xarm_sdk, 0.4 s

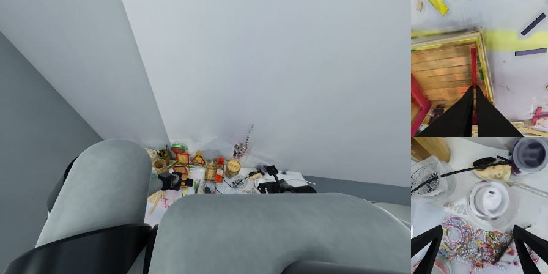R 304 -277 145, 44 8 -89, 17 -98 0, 89. L 364 239 26, 12 0 -99, -98 14 -12, 3. Base. Camera 65 59 789, 69 0 -72, 0 -100 0
right.set_servo_cartesian([303.9, -277.5, 144.6, -180.0, -26.7, 10.0])
right.set_gripper_position(844)
left.set_servo_cartesian([364.2, 239.3, 25.7, -173.3, 0.7, -97.8])
left.set_gripper_position(29)
base.move(0.0, 0.0, 0.0)

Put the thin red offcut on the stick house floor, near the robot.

right.set_servo_cartesian([304.0, -277.5, 144.6, -180.0, -26.7, 10.0])
left.set_servo_cartesian([366.7, 237.8, 26.3, -172.9, 0.8, -98.0])
left.set_gripper_position(11)
base.move(-0.3, 0.1, 0.0)
